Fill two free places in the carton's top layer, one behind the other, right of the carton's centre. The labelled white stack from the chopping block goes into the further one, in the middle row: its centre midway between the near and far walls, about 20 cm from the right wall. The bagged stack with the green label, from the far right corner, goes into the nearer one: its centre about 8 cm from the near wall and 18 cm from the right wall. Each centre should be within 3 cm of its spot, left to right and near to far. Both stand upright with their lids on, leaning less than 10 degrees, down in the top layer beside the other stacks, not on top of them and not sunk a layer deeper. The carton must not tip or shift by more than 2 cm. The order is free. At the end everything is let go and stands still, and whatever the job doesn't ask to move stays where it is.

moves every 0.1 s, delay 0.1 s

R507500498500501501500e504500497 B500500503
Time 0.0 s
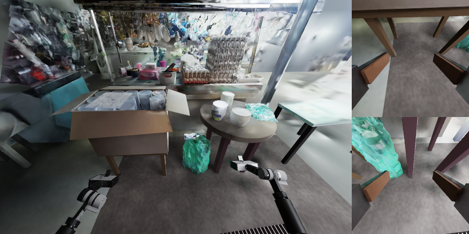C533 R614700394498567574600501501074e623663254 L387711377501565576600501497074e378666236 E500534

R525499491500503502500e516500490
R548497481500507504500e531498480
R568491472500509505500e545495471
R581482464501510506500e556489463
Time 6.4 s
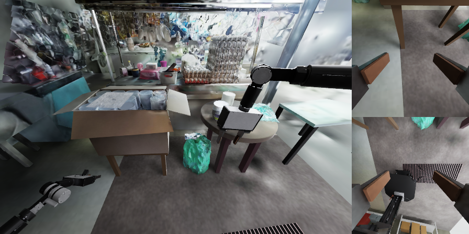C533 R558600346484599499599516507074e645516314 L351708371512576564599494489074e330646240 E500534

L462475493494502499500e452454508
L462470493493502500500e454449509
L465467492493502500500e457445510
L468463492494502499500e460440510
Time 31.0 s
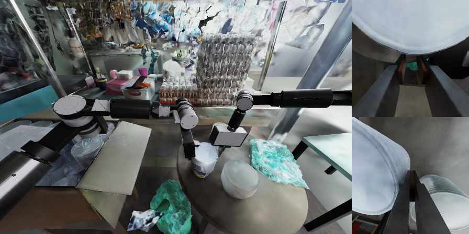C534 R553627351485599498598515508000e639531325 L515627348515599501508500400017e424546327 E500534

R499491501 L500491501
R497491500 L498491501
R495488498500501500500 L496488500501501499500
R495487498500502500500 L495487500
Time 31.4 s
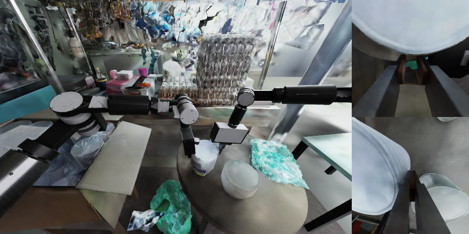C534 R552623351485599498599515508000e639529324 L515623348516599501508500400017e423543327 E500534

R495487498 L495487501500501500500
R496492498 L497492501
R494494498500502501500 L496493500500502500500
R491491496500503501500 L492491500500503500500
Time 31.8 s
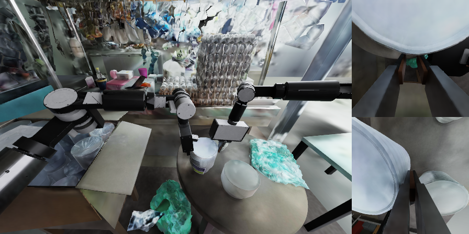C534 R550618350484599499599516505000e637526323 L512618348516599501505500400017e420541327 E500534

R491490496500503500500 L491490500500503500500
R491490496500503500500 L491490500500503500500
R493494497 L495494500
R493494497500502500500 L494494500500502500500
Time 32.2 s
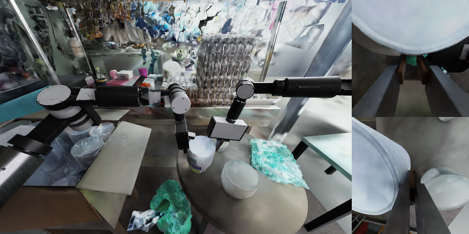C534 R546615349484599499599516501000e635523323 L509615348516599500501500400017e416539328 E500534

R491491496 L492491500
R490490497500502500500 L491490501500502500500
R490491496500503500500 L491490500500503500500
R493494497 L494493500
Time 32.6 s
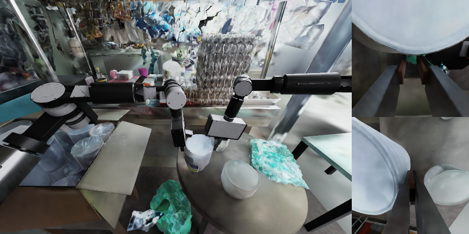C534 R542611347485599500599515497000e632521322 L505611348516599499497500400017e413537328 E500534

R493493497501502500500 L494494500500502499500
R491491496500503500500 L492492500500503499500
R490491496500503500500 L491490501501503500500
R490491496500503501500 L492490500501503500500
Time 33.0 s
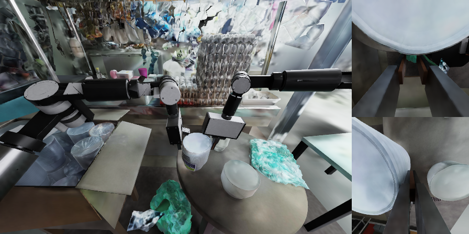C534 R539608345485599501599515493000e629518322 L502607348516599499493500400017e409536329 E500534

R493493497 L494493500
R493493498500502500500 L494493500500502500500
R491491497500503500500 L492491500500503500500
R490491496501503500500 L492491500500503500500
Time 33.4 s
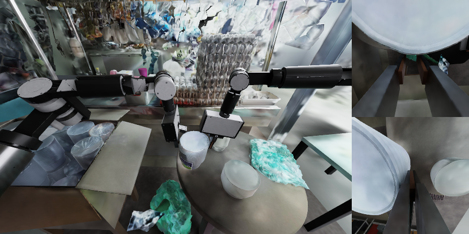C534 R536604344484599501598516489000e626516321 L498604348516599499489500401017e406534329 E500534

R490491496501503500500 L492491500500503500500
R493493497 L494493500
R493493497500501500500 L494493500500502500500
R491491496500503500500 L492492499
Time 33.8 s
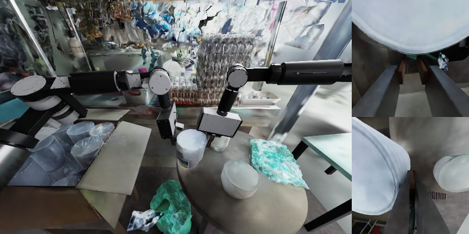C534 R532601342485599502598515486000e623513320 L495601348516599498485500401017e403532329 E500534

R490491496500503500500 L492491500500502500500
R490491496500502500500 L492490500500503500500
R493493498 L494493500
R493493498500502501500 L494494500500502500500
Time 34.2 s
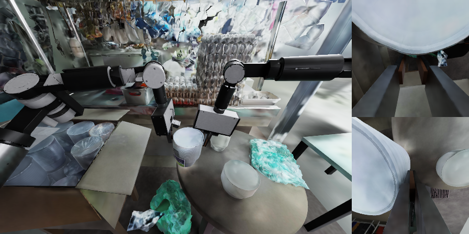C534 R529597341485599503597515483000e619511319 L492597348516599497482500402017e400531328 E500534

R490491496500503501500 L492492499500503500500
R490491496500503500500 L492490500500503500500
R490491496500503500500 L492490500500503500500
R493493497 L494493500
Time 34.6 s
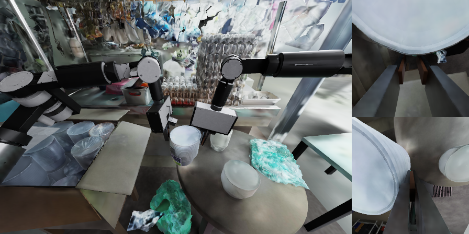C534 R525594339485599503596516478000e617509318 L488593348515599496478500403017e398530328 E500534

R493493497500502500500 L494494500500502499500
R491492496500503500500 L493492499500503499500
R490491496500503500500 L492491499500503500500
R490491496500503500500 L492491499500503500500
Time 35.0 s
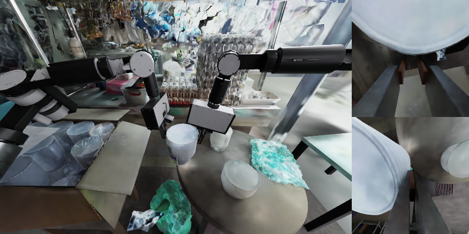C534 R521590337485599504595515474000e613507316 L485590347516599496474500404017e395529328 E500534

R492494497 L494493500500503500500
R492494496500502500500 L494493500500503500500
R491492495500504500500 L493492499500503500500
R490491495501504500500 L493492499500503500500
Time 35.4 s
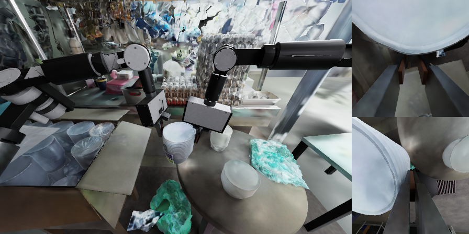C534 R518588336485599504594515470000e610505315 L482587347515599495470500405017e393528328 E500534

R490491495500503500500 L493492499500504500500
R492493496500502500500 L494493499
R492494495500503501500 L494493499500502500500
R491493494500504501500 L493493498500504500500
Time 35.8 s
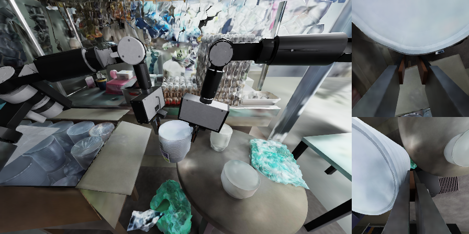C534 R514584333485599505592516465000e606502313 L479584347515599494465500406017e390527327 E500534

R491492494500504500500 L493492498500504500500
R490492494500504500500 L493492498500504500500
R492494495501503500500 L495494499500504499500
R492494495501503500500 L495494499500504499500
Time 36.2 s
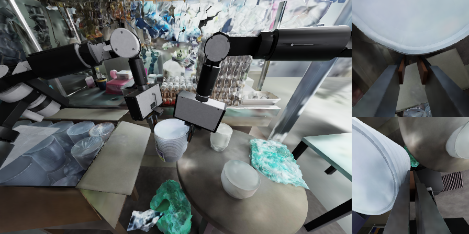C534 R510581331486599506590516460000e602500311 L476580346515599493459500409017e388526327 E500534

R491493494500504500500 L494493498500504500500
R490493493500505500500 L494493498500504500500
R490493493500505500500 L494493498500504500500
R492494494500504500500 L495494498500504500500
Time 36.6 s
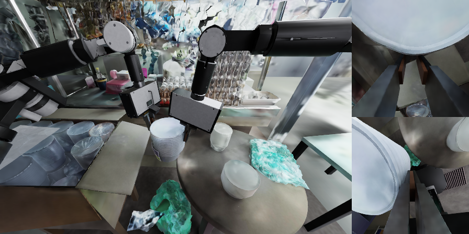C534 R506578328486599507587515453000e598497308 L473578345514599492453500412017e386525327 E500534

R491494493500504500500 L495494498500504500500
R491493492500504500500 L494493497500505500500
R491494492500505500500 L495493497500505500500
R490494493500505500500 L495494497500505500500
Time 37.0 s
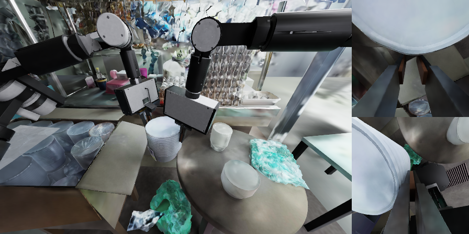C534 R503575324487599508584515448000e595496306 L471575344513599492447500415017e385525326 E500534

R491494493501504500500 L495494497500505500500
R491494493501505500500 L495494497500505500500
R491494493500505500500e492500498 L495495497500504500500
R492495493500504501500e494501499 L496495497500504500500
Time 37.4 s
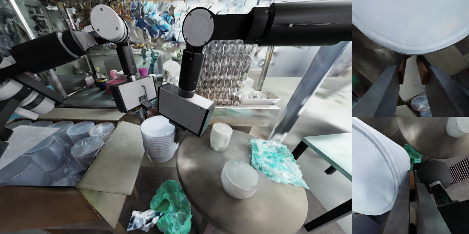C534 R498572321488599509579515441000e590494302 L469572343513599490440500420017e384524326 E500534

R492496494500504501500 L497495498500504500500
R493496495500503500500 L497496498500503499500
R494496496500503500500 L497496498500503499500
R496497497 L498497498500503500500
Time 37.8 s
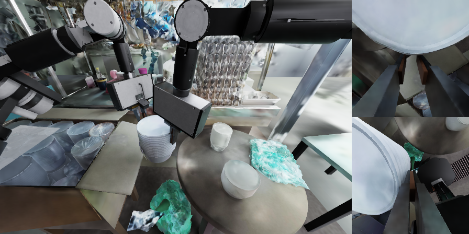C534 R496571318488599510576515437000e587493301 L467571342513599490436500423017e383524326 E500534

R496498497500502500500 L498498498
R495497497500503500500 L498497498500502500500
R495497497 L498497498500503500500
R496498497501502500500 L498498498
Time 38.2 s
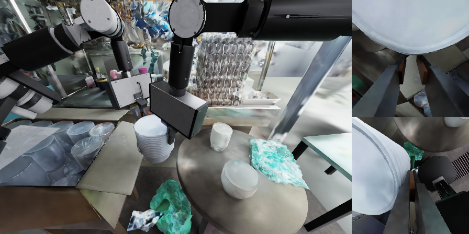C534 R494570317488599510574515435000e585493300 L466570342512599490434500425017e383523326 E500534

R497498498e497503503 L499498499500502500500
R497498498500501500500e498505505 L499498499
R496498498500502500500 L499498498500502500500
R497499499 L499498498
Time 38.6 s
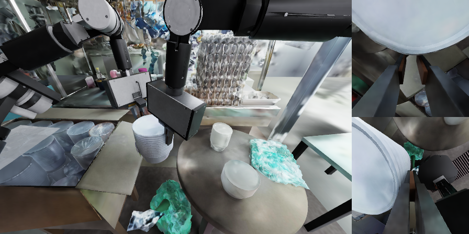C534 R493569316489599511572515433000e584493300 L466569342512599489432500427017e383523326 E500534

R498499499 L499499499
R498498499500501501500 L499499499499501500500
R498498499 L499499499
R498499499500501500500 L499499499
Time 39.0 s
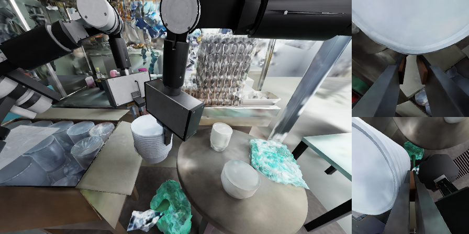C534 R492568315488599511571516432000e583493299 L465568341511599489431500428017e382523326 E500534

R498499499 L499499499500501500500
R498499499500501500500e498504504 L500499499
R498499499e498504504 L500499499500501500500
R498499499 L499499499
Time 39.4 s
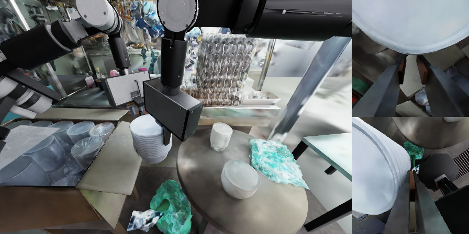C534 R491568314489599511570516431000e582494300 L465568341511599489430500429017e382523326 E500534

R499499500500501500500 L499499499500501500500
R498499500 L499499499
R498499499500501500500 L499498498500502500500
R498499499 L499498498
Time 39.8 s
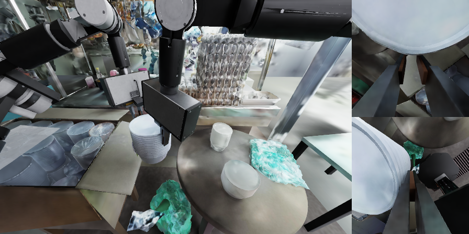C534 R490568314489599511569515430000e581494299 L464567341511599488428500430017e382523325 E500534

R499499500501501500500
hold
Re500504505
Re501504505
